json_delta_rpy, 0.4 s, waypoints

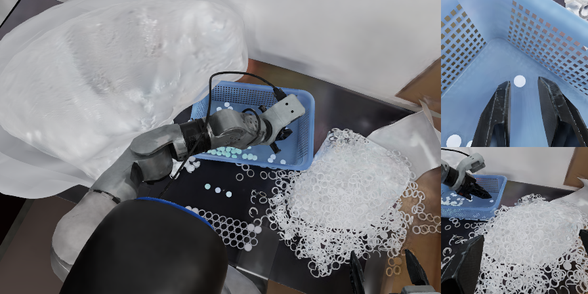R 163 -284 180, 89 35 -28, 36 -93 -1, 82. L 390 -79 38, 52 -45 -72, -64 -77 2, 20. Camera 62 -41 753, 31 11 -94, 35 -94 0

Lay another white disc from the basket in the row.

{"right": {"rotation": {"roll": 0.0, "pitch": -0.1, "yaw": 0.1}}, "left": {"position": {"x": 8.2, "y": 1.7, "z": -24.2}, "rotation": {"roll": 0.2, "pitch": -1.0, "yaw": 1.5}}}
